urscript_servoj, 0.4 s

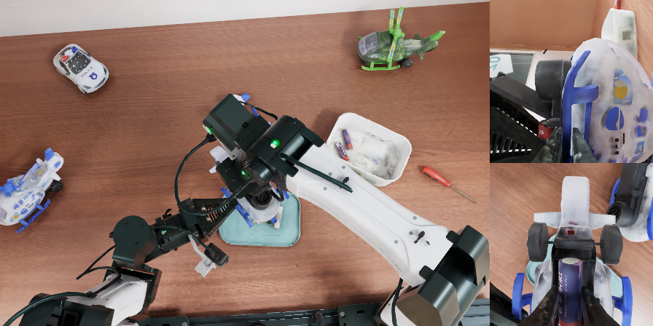R joints 43 101 93 -65 -1 9, 280 27 194, 20 20 -96, 58 -81 -5, 13. L joints -15 80 4 72 52 91, 223 49 169, 38 -92 -4, -4 3 -100, 5. Camera 54 33 900, 32 -2 -95, -6 -100 0
servoj([0.7563, 1.7584, 1.6232, -1.1372, -0.0137, 0.1597]) # right
rq_move(219) # right
servoj([-0.2688, 1.3907, 0.0678, 1.2650, 0.9072, 1.5939]) # left
rq_move(241) # left

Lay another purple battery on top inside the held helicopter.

servoj([0.7589, 1.7251, 1.6337, -1.1417, 0.0072, 0.1734]) # right
rq_move(231) # right
rq_move(255) # left
